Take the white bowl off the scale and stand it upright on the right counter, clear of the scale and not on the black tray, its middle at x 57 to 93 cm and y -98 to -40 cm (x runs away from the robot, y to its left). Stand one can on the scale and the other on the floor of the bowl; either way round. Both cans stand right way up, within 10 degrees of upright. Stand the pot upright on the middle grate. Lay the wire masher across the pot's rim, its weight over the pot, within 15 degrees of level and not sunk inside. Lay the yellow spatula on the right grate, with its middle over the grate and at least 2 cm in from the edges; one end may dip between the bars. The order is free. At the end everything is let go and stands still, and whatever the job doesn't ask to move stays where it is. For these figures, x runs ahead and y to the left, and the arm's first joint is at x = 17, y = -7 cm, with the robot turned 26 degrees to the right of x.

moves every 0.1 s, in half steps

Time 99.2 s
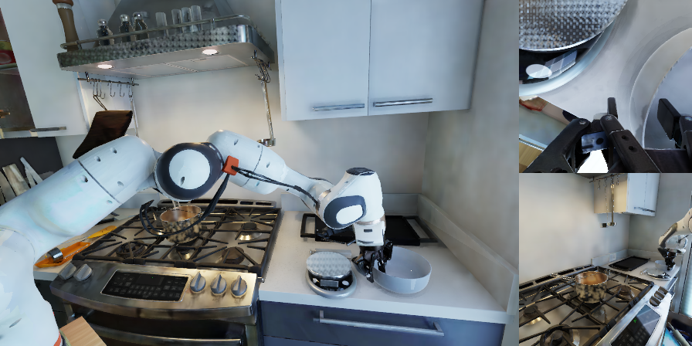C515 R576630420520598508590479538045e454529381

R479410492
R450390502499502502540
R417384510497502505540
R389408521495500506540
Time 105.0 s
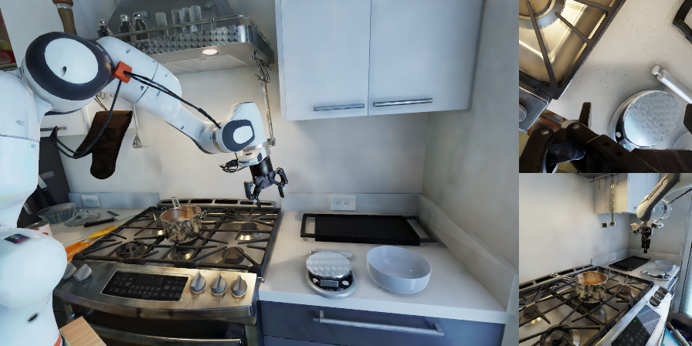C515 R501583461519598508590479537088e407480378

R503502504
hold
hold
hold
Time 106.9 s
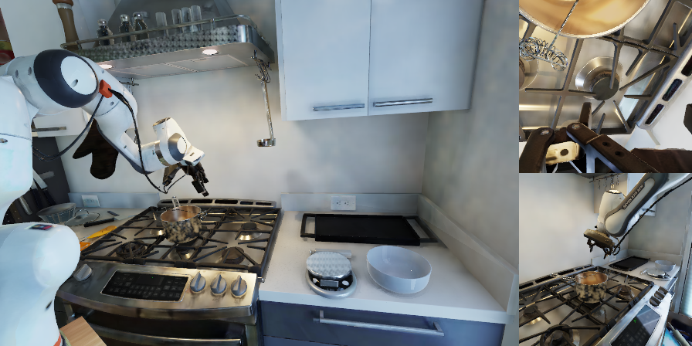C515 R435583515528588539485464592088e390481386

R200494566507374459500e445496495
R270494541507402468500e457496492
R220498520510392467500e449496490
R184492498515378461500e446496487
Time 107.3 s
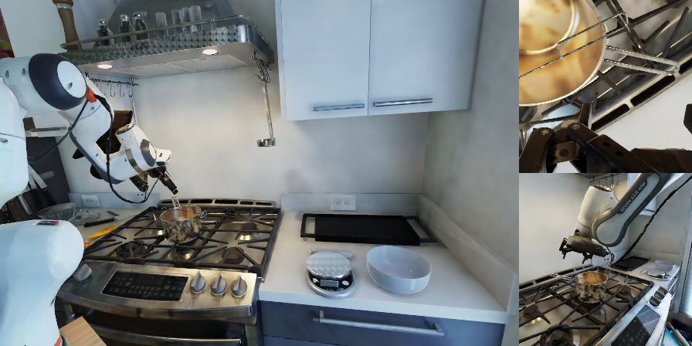C515 R387581525514581557428469562088e380481386

R263494488513404469500e461496488
R230496460518398469500e457496483
R211490435523390467500e455496482
R286492441518416473500e470496485
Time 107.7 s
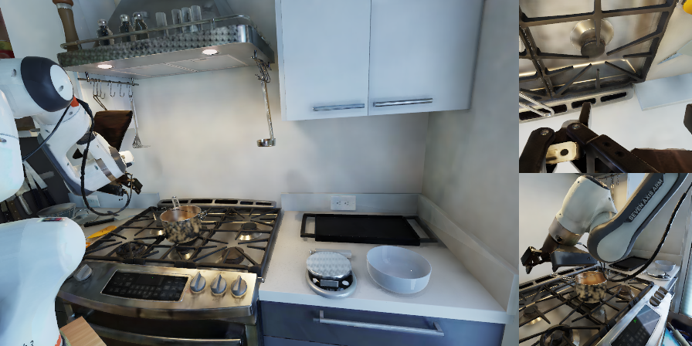C515 R347580523495576565404477519088e373481385

R270494415519412476500e465496481
R270490397523408476500e466496479
R261488378528404476500e464496478
R285490371526414479500e467496477
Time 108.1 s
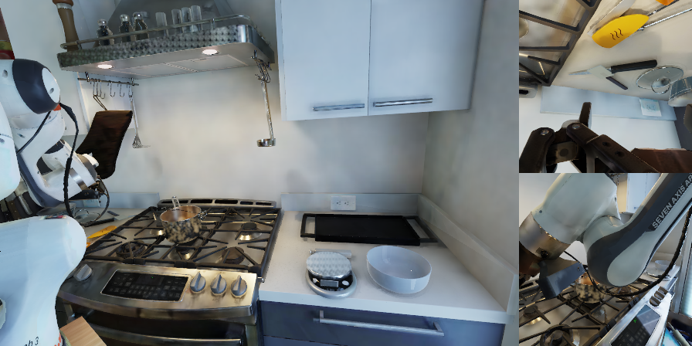C515 R308579509473570565405489472088e367481382

R335492387523432485500e475496479
R401492420517452488500e487496485
R461494456512472493500e497496492
R495496482507486495500
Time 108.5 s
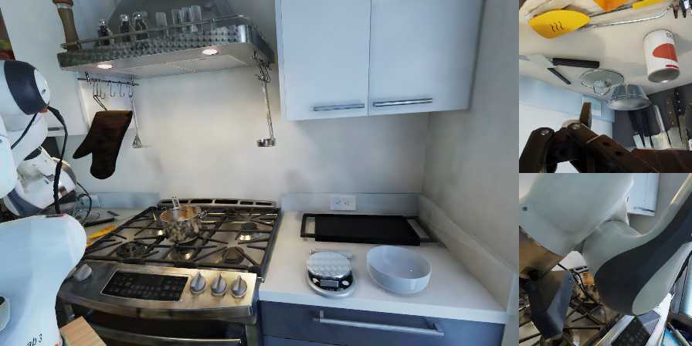C515 R285578495458567561416498445088e363481380

R511496492505492498500
R510496494
R508496493
R508496493
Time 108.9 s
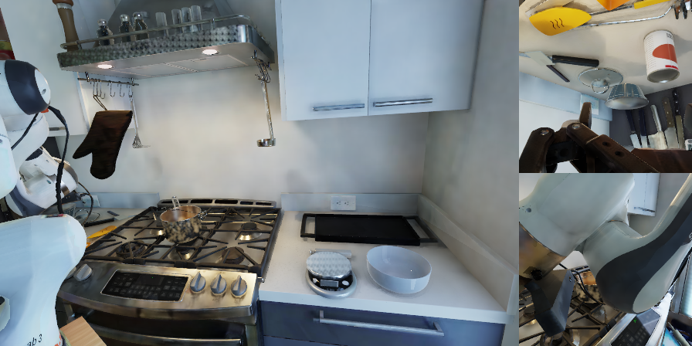C515 R285578495458567561418500443088e363481380

R508498493
R506498492
R505498494
R503496495
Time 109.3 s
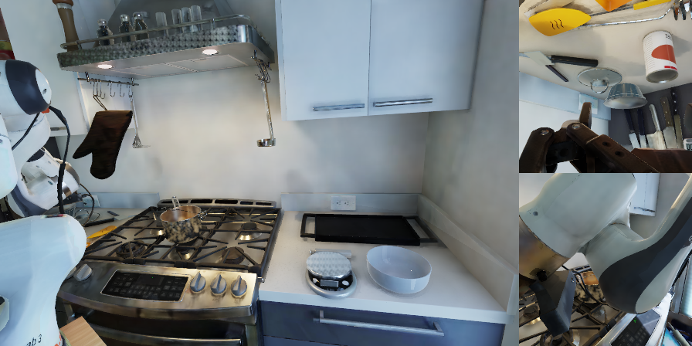C515 R286578494457566561418499443088e363481380

R502494496
R502494496
R501494498
R501498498
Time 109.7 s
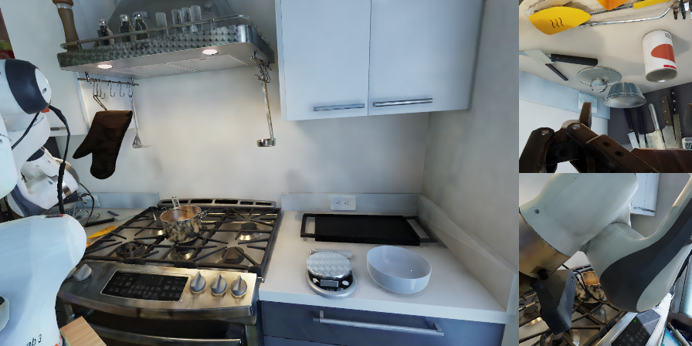C515 R286577494457566561418500442088e364481380

hold
hold
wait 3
R479516510498498499500
R460530518499496497500
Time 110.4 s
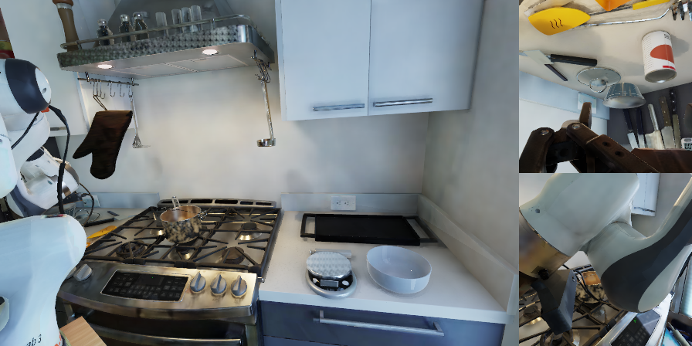C515 R286577494456566561418500442088e364481380

R441544529499494497500
R428554542500492500500
R420560550500492500500
R419564556500492500500
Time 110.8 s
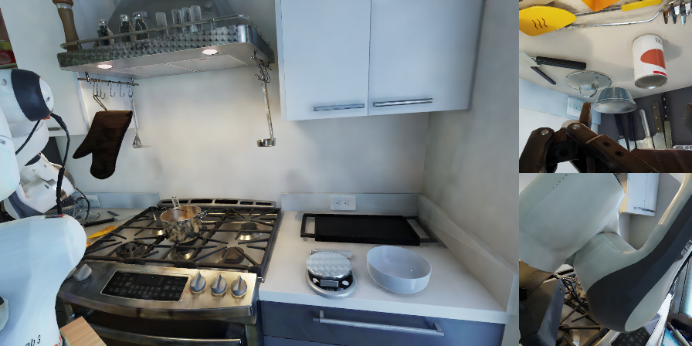C515 R278582494455567559421500439088e361485384

R418564558500492500500
R417562559500492500500
R417560559502492501500
R418560558502492501500
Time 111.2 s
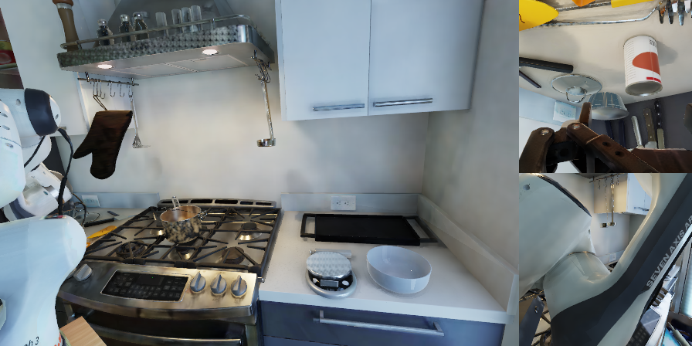C515 R267590500453568556424500436088e356494393

R418562558502492501500
R419564556501492503500
R419564556501492503500
R419564556501492503500
